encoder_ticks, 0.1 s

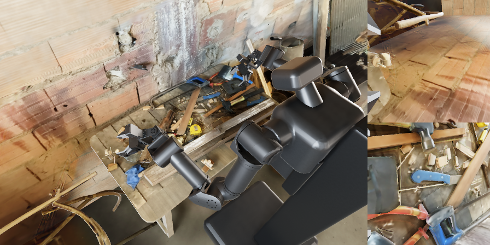R joints -35 -38 32 -76 0 21 70, 540 -223 66, 18 62 -76, 97 -24 3, 107. L joints 0 20 27 -115 56 39 61, 446 581 186, 52 73 -44, 85 -49 20, 74. Camera -222 693 1175, 49 -35 -80, -57 -82 0
1652,1614,2417,1188,2045,2289,2846,107,2053,2273,2356,735,2684,2488,2742,74

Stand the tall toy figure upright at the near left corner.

1652,1614,2417,1188,2045,2289,2846,107,2012,2251,2347,762,2708,2472,2800,75
